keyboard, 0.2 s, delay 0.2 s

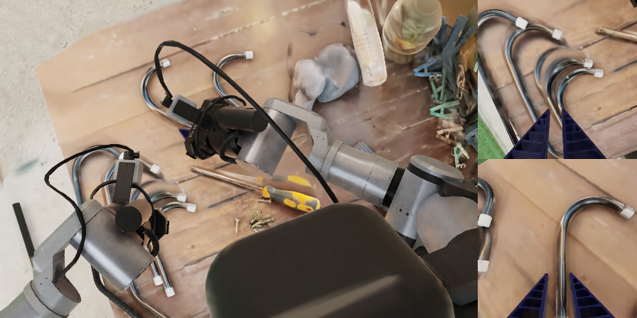R -108 1166 271, -61 74 26, 40 1 92, 27. L -178 1080 77, 1 97 24, 100 0 -5, 16. Camera 1193, 0 99 17, 100 0 0

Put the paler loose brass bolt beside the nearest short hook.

R> d23 r1 s45 k4 e5 l5 x12 L> x1
